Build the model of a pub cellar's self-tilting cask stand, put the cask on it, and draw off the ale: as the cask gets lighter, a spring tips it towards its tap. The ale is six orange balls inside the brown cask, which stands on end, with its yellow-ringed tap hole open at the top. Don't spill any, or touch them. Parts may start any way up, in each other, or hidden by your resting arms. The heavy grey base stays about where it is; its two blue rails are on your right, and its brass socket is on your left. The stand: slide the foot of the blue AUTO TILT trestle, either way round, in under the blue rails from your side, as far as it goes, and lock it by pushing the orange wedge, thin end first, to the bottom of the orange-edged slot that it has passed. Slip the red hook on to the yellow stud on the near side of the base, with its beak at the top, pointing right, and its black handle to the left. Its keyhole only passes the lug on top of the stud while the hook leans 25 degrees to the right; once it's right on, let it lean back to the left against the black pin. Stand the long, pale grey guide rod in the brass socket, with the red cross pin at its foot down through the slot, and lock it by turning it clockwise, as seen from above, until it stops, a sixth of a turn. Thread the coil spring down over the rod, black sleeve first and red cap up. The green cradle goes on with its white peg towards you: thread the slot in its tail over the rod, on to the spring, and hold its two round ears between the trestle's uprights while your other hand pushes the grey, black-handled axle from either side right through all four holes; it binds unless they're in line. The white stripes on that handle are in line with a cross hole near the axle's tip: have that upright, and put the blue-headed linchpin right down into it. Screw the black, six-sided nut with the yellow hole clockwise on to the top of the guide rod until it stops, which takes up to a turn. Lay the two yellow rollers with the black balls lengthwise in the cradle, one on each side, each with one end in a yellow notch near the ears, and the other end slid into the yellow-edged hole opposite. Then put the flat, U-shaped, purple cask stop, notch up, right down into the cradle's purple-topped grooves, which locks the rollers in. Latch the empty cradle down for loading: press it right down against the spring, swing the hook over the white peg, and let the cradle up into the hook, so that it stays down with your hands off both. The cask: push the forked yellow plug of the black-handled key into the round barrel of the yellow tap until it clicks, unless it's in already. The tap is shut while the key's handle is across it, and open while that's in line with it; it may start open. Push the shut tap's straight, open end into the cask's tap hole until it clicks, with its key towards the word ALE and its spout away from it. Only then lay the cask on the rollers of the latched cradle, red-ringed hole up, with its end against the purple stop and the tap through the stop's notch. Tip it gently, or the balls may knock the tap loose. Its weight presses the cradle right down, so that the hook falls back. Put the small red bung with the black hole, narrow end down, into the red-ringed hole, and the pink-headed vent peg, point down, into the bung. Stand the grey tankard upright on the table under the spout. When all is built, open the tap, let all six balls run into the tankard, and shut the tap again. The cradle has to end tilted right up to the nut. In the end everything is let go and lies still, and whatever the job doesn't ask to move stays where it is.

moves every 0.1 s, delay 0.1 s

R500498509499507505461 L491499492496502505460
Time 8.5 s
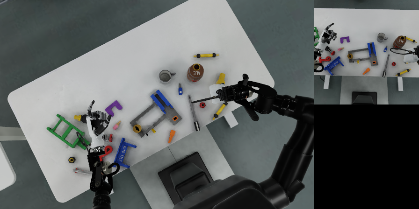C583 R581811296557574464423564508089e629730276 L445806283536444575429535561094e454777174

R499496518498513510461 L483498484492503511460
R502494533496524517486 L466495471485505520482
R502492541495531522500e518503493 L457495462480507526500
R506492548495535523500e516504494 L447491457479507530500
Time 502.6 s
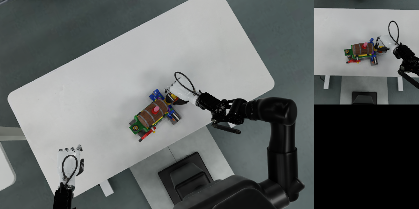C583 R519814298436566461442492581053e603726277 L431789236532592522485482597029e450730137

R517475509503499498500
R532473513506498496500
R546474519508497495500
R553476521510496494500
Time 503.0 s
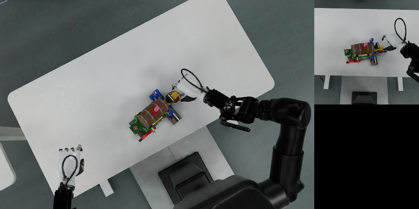C583 R529806301441571462439491579053e610720275 L431789236532592522485482597029e450730137

R557476522511497494500
R556475521511497495500
R549477519509497496500
R543479517508498497500
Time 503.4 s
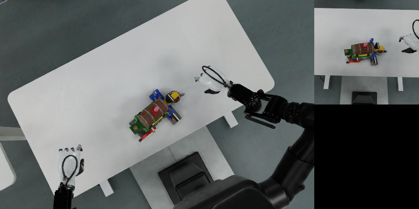C583 R553799309452583470432487573053e627713268 L431789236532592522485482597029e450730137

R531484513506499498500
R519488508504499499500
R509493504
R502496502
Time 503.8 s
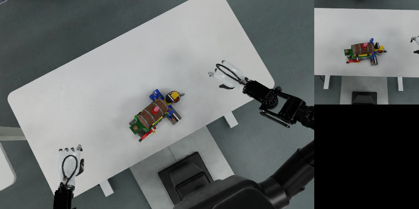C583 R565795314456586475430485570053e638711263 L431789236532592522485482597029e450730137

hold
hold
hold
hold
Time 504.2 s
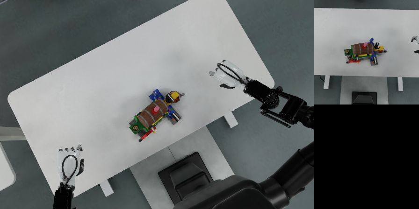C583 R565794314456586476430484570053e638711262 L431789236532592522485482597029e450730137

hold
hold
hold
hold
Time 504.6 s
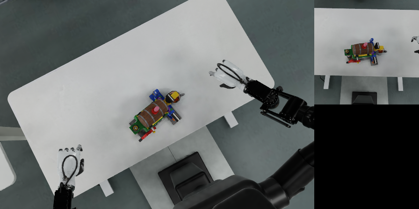C583 R565794314456586476430484570053e638711262 L431789236532592522485482597029e450730137

hold
hold
hold
hold
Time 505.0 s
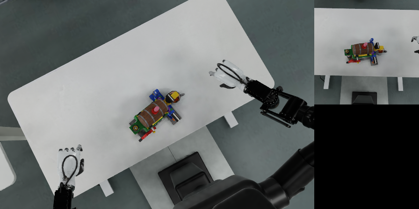C583 R565794314456586476430484570053e638711262 L431789236532592522485482597029e450730137

done
